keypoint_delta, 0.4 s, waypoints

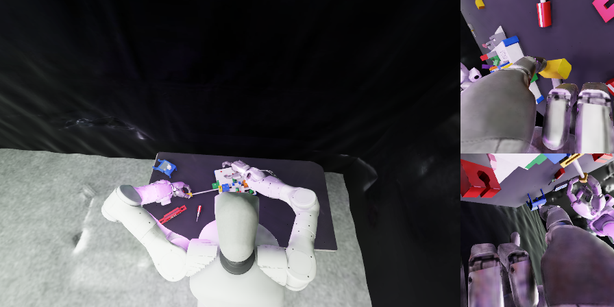R 0 1184 615, -73 68 7, 13 25 -96, 49, tips -44 -65 202, -41 -123 201, -18 -75 99, 1 -78 91, 19 -87 80. L -216 1248 486, 60 75 -28, -23 50 83, 17, tips -40 83 194, -40 110 196, -17 75 101, 3 76 93, 21 82 84. Camera 1324, 2 85 53, 100 -2 0

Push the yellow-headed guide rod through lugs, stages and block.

R499500500501500504503502495t500499500i500501500 L511499503500498492496506504t500499500i500500500
